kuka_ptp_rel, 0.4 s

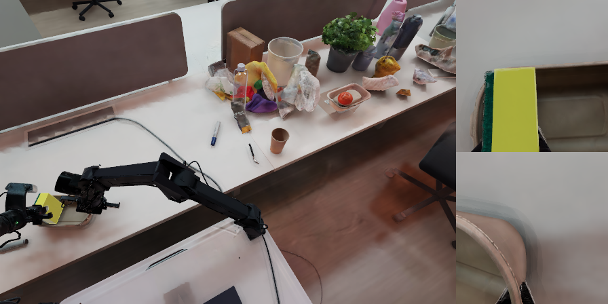R joints 57 136 118 -46 -2 84, 304 175 40, 18 37 -91, -41 -81 -41, 5. L joints 10 81 48 -21 24 31, 354 299 93, 57 -30 -77, -46 -89 0, 23. Camera -202 -86 862, 51 -28 -82, -46 -89 1

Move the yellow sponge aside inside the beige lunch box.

R: PTP_REL {A1 -0.02, A2 -0.03, A3 -0.16, A4 0.25, A5 0.09, A6 0.01}
R: GRIP(0.5)
L: PTP_REL {A1 -0.17, A2 0.37, A3 -1.09, A4 1.78, A5 -0.44, A6 -1.04}
L: GRIP(19.3)
